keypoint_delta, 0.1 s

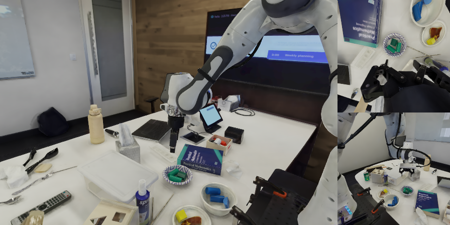R 37 451 767, -4 100 0, -13 0 -99, 87. Camera 645, 1 34 94, 100 -3 0

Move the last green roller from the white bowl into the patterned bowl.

R508495493506500502505499493
